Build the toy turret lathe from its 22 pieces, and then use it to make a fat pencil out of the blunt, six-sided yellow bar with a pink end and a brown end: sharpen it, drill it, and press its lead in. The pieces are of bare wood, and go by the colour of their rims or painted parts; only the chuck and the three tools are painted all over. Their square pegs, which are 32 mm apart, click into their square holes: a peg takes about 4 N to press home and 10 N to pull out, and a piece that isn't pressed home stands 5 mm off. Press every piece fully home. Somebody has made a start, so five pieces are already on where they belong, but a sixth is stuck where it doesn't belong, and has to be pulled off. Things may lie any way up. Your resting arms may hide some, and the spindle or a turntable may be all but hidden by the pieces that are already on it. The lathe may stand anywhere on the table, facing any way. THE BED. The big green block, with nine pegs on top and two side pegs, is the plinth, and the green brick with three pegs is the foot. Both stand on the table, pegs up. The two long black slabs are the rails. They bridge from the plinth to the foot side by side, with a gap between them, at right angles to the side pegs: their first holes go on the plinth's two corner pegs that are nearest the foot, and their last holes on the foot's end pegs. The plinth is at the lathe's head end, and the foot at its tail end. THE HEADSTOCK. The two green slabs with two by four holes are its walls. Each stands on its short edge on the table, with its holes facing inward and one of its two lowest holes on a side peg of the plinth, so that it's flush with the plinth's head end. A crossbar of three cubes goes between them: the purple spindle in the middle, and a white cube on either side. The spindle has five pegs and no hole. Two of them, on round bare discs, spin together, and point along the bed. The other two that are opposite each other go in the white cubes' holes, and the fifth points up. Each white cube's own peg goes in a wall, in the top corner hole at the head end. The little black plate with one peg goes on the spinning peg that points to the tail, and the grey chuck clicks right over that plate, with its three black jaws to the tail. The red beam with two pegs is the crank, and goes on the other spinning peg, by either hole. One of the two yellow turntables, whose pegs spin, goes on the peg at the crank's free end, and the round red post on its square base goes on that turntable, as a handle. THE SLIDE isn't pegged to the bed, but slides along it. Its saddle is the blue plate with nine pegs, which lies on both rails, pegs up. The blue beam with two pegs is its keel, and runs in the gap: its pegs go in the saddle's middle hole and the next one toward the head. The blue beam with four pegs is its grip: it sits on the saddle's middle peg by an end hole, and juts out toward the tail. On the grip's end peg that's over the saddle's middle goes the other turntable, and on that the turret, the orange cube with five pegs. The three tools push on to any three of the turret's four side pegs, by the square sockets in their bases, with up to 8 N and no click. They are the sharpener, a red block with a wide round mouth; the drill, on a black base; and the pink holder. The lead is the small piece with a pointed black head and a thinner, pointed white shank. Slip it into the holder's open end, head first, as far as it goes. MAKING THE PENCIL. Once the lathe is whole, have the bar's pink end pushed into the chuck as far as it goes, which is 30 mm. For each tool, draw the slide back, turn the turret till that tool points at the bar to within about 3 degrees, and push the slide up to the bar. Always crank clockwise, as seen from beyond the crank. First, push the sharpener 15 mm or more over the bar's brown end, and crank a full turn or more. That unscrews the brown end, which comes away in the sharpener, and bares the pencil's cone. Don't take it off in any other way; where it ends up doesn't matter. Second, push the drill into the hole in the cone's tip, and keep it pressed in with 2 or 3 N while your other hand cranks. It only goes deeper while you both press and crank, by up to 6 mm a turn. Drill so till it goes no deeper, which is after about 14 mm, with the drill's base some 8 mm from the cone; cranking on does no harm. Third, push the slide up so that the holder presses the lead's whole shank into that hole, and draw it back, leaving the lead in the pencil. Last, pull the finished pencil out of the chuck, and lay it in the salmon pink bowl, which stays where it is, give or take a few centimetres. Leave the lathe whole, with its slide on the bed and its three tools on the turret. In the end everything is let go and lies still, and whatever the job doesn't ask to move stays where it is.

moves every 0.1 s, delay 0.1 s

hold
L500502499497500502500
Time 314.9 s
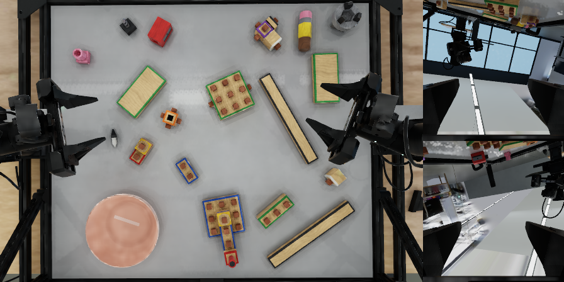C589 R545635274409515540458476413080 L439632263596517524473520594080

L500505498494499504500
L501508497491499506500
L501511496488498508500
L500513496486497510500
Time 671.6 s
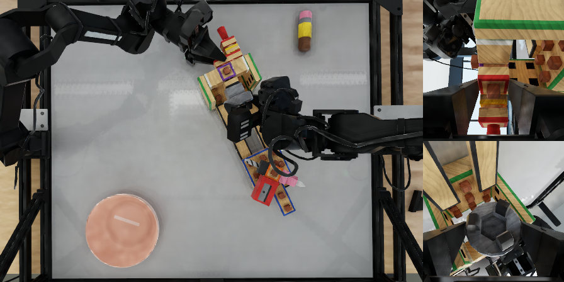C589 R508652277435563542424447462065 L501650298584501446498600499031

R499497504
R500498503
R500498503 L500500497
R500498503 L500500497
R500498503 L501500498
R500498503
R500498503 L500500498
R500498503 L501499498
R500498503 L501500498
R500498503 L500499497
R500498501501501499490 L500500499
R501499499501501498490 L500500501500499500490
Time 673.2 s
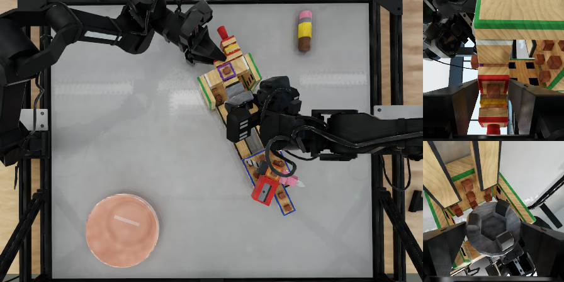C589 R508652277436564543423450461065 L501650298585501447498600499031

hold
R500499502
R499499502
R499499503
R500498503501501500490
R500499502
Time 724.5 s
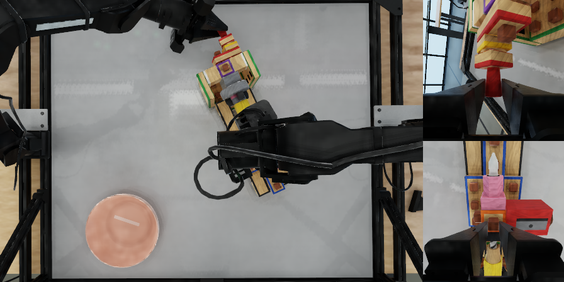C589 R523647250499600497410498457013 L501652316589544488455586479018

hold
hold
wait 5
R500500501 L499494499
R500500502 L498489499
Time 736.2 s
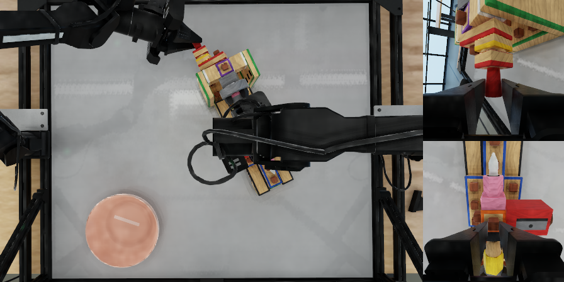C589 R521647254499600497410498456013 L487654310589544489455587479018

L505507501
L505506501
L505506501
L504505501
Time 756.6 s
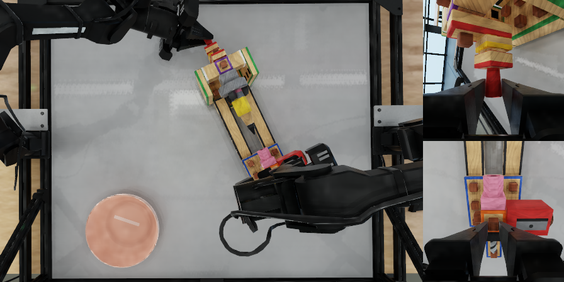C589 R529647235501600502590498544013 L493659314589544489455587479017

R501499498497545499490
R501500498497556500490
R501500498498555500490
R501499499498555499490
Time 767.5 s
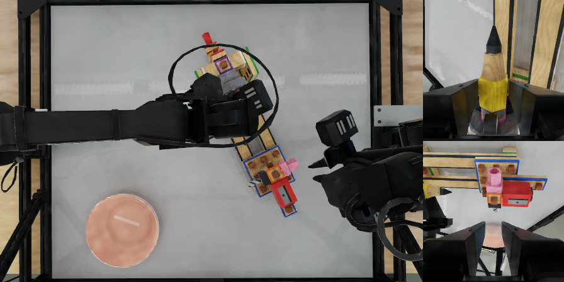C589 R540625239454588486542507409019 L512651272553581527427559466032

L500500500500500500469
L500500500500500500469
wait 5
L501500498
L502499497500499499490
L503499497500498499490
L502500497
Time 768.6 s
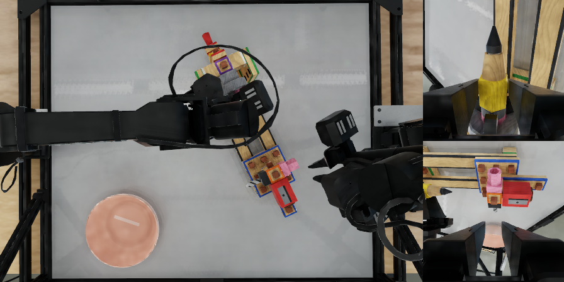C589 R540625239454588486542507409019 L512651272552581528428559465032

L502499496
L502499494499502500490
L502499493
L502499493499502499490
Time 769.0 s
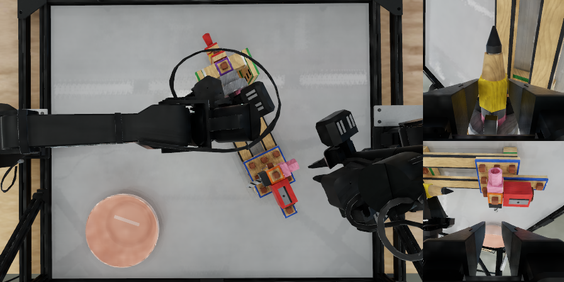C589 R540625239454588486542507409019 L513651270552581527427559464032

L502500494
L502500495
L502500495501501501490
L502501494
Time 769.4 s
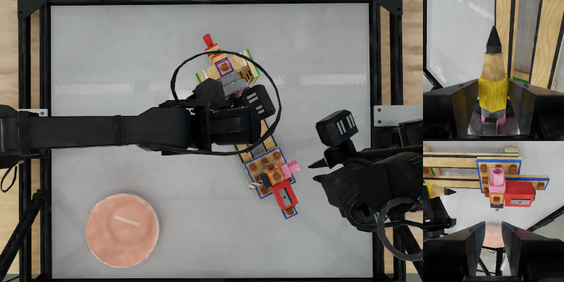C589 R540625239454588486542507409019 L514651269553581527427559465032

L502501493501501501490
L502500494502501500490
L503499494501500500490
L503500495500499500490
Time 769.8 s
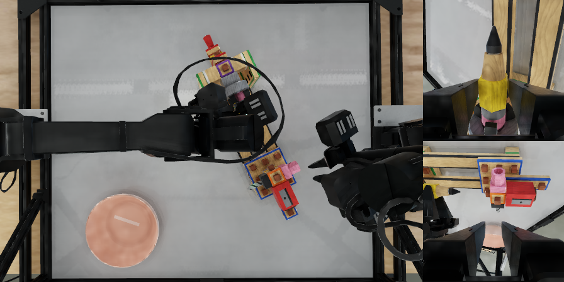C589 R540625239454588486542507409019 L514651267552580528426559467032

L503499494499498500490
L502500496
L502500497499498499490
L502500498
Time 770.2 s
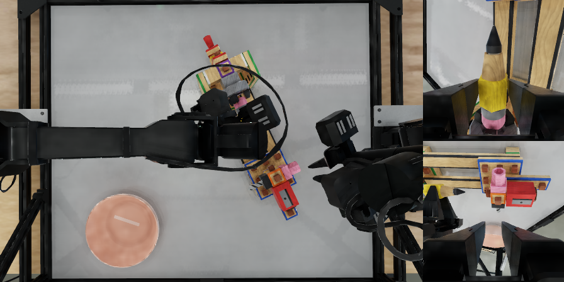C589 R540625239454588486542507409019 L516651265552581528427559465032

L501500497
L501500496
L502500496500501501490
L502500496
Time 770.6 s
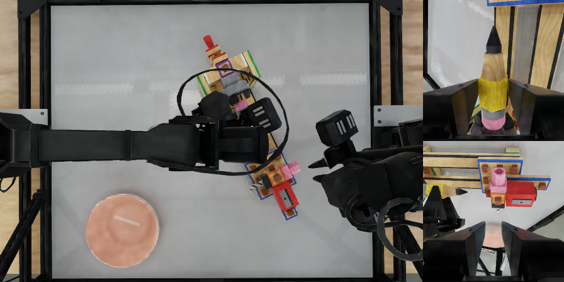C589 R540625239454588486542507409019 L516651263552581528427559465032

L501500496
L501501497500501500490
hold
hold
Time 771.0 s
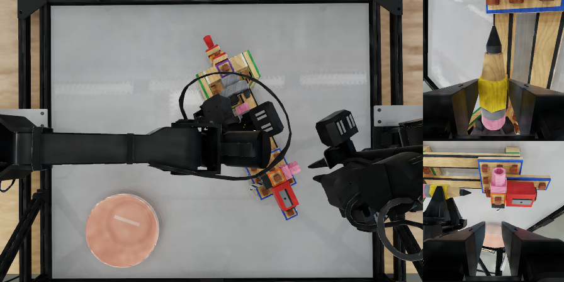C589 R540625239454588486542507409019 L517651262553581527427559466032

hold
hold
L500491499
L500481498
L501467497
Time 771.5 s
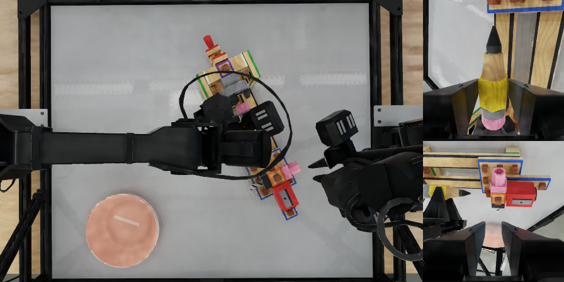C589 R540625239454588486542507409019 L517646262552581527427559466032

L501458497
L501471498
L500490500
hold
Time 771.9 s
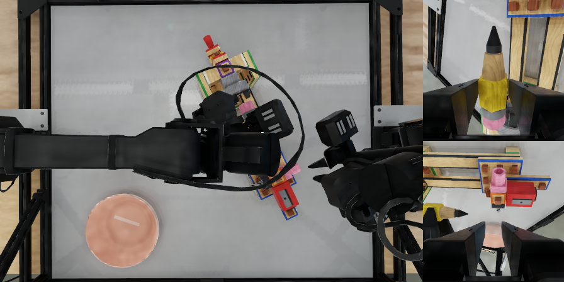C589 R540625239454588486542507409019 L517637261553581527427559466032

hold
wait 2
L497501493499501501490
L488504472498504502490
L474506447496507504490
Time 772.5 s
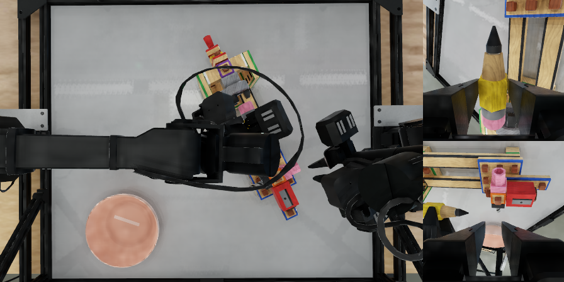C589 R540625239454588486542507409019 L516638257552582525425558467032

L458510426495511507490
L442513417494513509490
L426516415494514511490
L413518421495514512490
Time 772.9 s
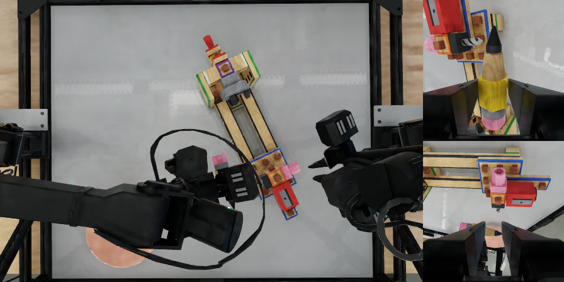C589 R540625239454588486542507409019 L495643224545589510414546476032

L405519435497514512490
L404520451499513512490
L411519467500512511490
L424517480500510509490
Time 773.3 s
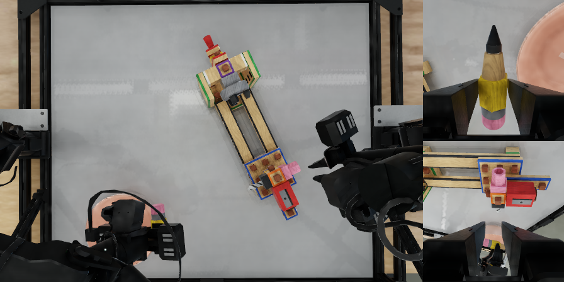C589 R540625239454588486542507409019 L455651201529596500405529494032

L442513490501507507490
L465508496501504504490
L487503499
L498501500
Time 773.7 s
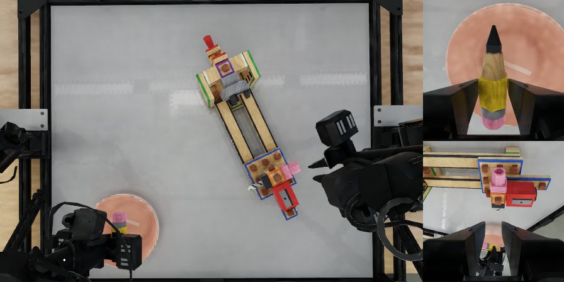C589 R540625239454588486542507409019 L442654199525597499403525499032

L500499500
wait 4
L500502500
L500504500
L500505500
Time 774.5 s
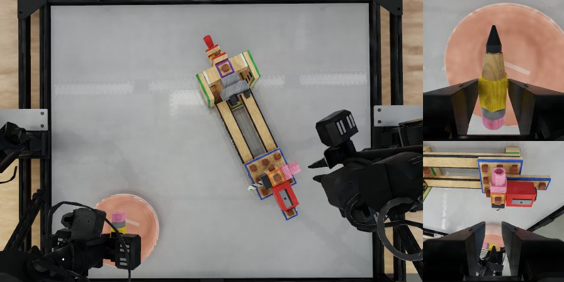C589 R540625239454588486542507409019 L442654199525597499403525499032

L500505500
L500505500
L500505500
L500505500
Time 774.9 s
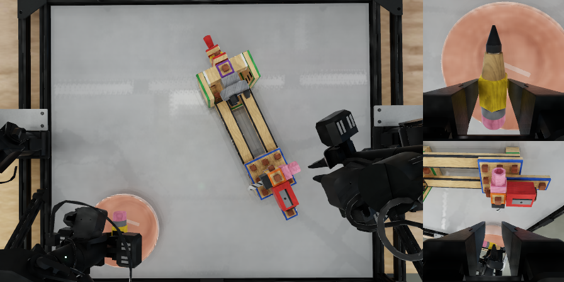C589 R540625239454588486542507409019 L442656199525597499403525499032

L500505500
L500505500
L500505500
L500505500
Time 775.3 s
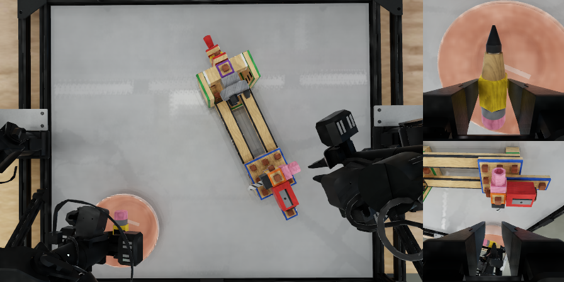C589 R540625239454588486542507409019 L442658199525597499403525499032

L499505500
L500505500
L500505500
L500504500
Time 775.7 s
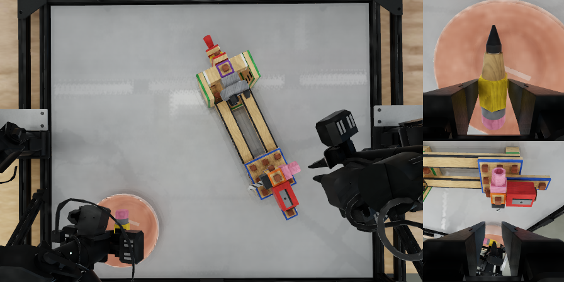C589 R540625239454588486542507409019 L442660199525597499403525499032

L500505500
L500505500
L500505500
L500505500
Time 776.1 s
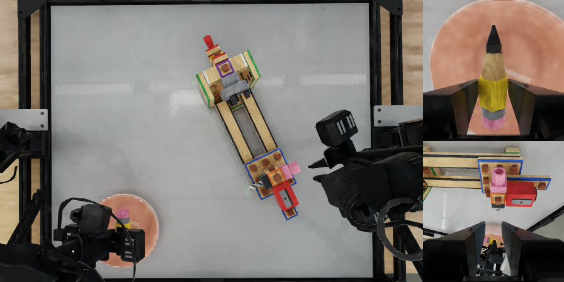C589 R540625239454588486542507409019 L442662199525597499403525499032

L500505500
L500505500
L500504500
L500504500
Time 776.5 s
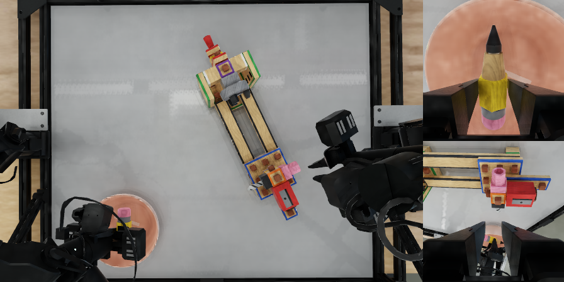C589 R540625239454588486542507409019 L442664199525597499403525499032

L500505501
L500505500
L500505500
L500505500
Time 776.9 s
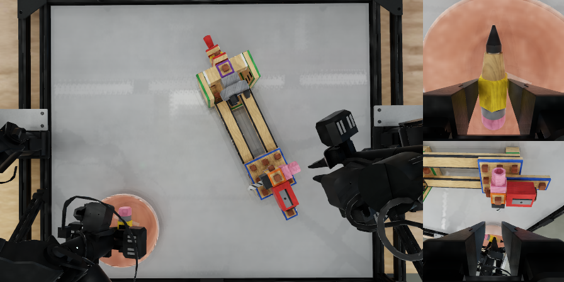C589 R540625239454588486542507409019 L442666199525597499403525499032

L499505500
L500505500
L500505500
L500505500
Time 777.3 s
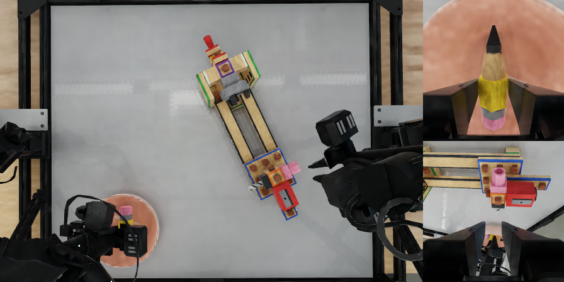C589 R540625239454588486542507409019 L442668199525597499403525499032

L500505500
L500505500
L500504500
L500504499
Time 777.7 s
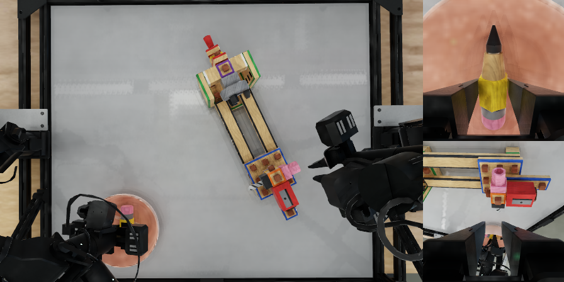C589 R540625239454588486542507409019 L442670199525597499403525499032

L500504499
L500504500
L500504500
L500504500
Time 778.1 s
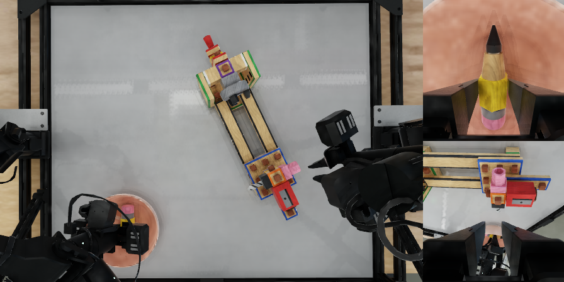C589 R540625239454588486542507409019 L442671199525597499403525499032

L500504500
L500505500
L500504500
hold
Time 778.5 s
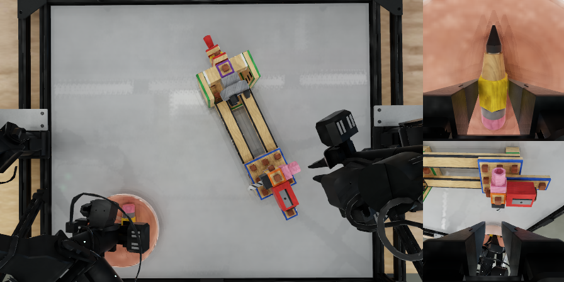C589 R540625239454588486542507409019 L442673199525597499403525499032

hold
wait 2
L499500500501500500515
L500500500501500500515
L501500500500500500514
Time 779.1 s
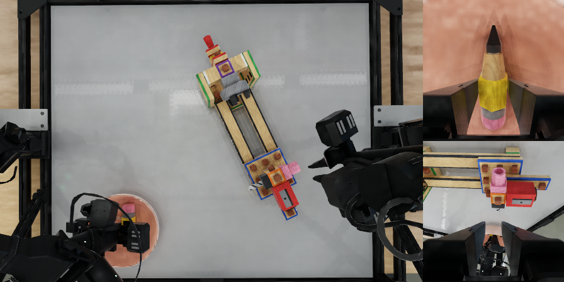C589 R540625239454588486542507409019 L442673199525597499403525500043

hold
hold
hold
hold
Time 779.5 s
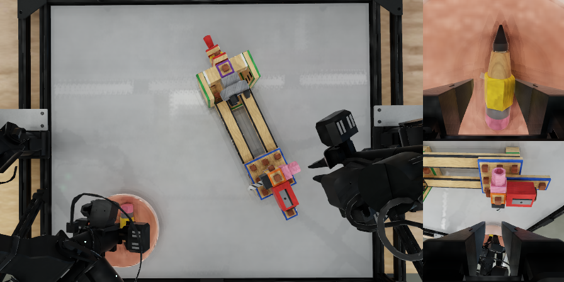C589 R540625239454588486542507409019 L442673199525597499403525499046

L497487500
L493476500
L490460503
L488450506
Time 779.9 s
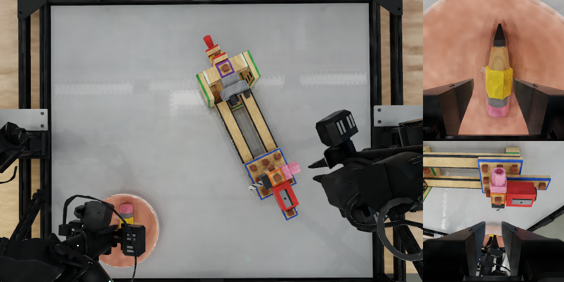C589 R540625239454588486542507409019 L440664199525597499403525499046

L488445514
L488448523
L486451529
L483454532
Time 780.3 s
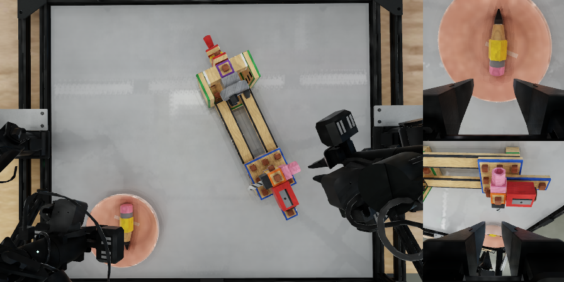C589 R540625239454588486542507409019 L434643208525597499403525499046

L478457534
L476459535
L485476521
L495492507
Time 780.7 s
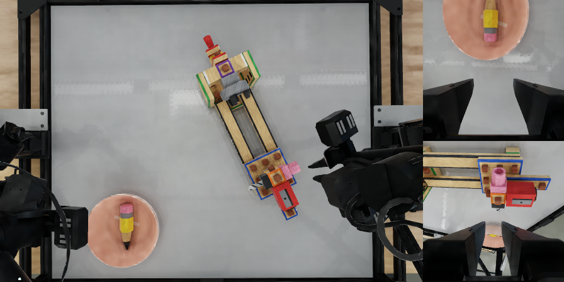C589 R540625239454588486542507409019 L426628220525597500403525499046

hold
hold
hold
hold
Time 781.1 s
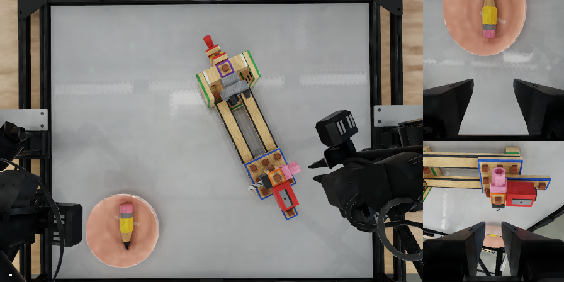C589 R540625239454588486542507409019 L426628220525597499403525499046

hold
hold
hold
hold
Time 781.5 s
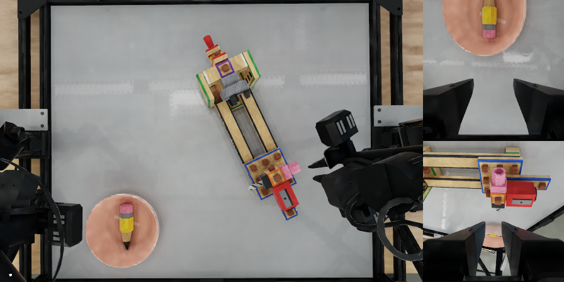C589 R540625239454588486542507409019 L426628220525597499403525499046

hold
hold
hold
hold
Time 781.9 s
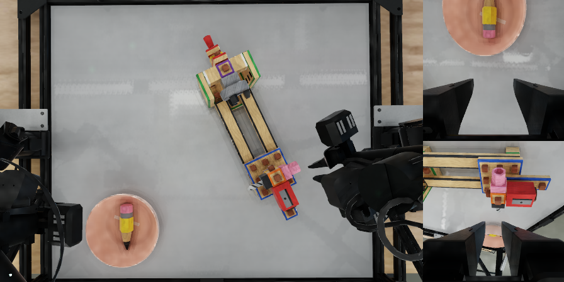C589 R540625239454588486542507409019 L426628220525597499403525499046

hold
hold
hold
hold
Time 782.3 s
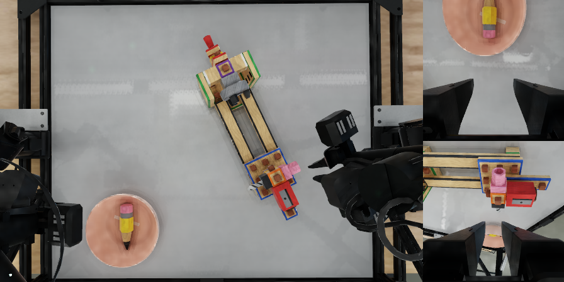C589 R540625239454588486542507409019 L426628220525597499403525499046

done
